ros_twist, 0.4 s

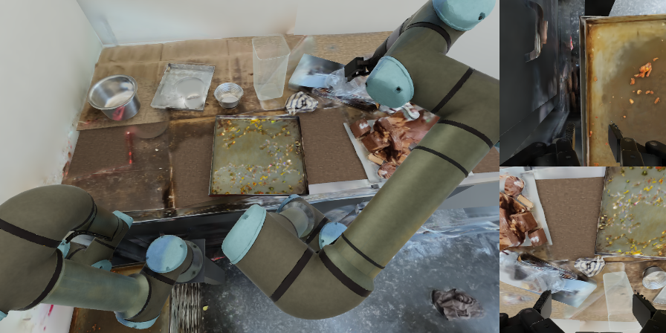R 369 -335 839, 47 -1 -88, 1 100 -1, 88. L 28 604 229, 1 -1 -100, -100 -5 -1, 40. Camera -133 1 1321, 46 -1 -89, -6 -100 -2

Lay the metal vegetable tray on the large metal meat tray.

right_twist: {linear: {x: -0.001, y: 0.000, z: 0.009}, angular: {x: 0.00, y: 0.00, z: 0.00}}
right_gripper: {position: 0.088}
left_twist: {linear: {x: 0.054, y: -0.017, z: 0.246}, angular: {x: 0.00, y: 0.00, z: 0.35}}
left_gripper: {position: 0.039}
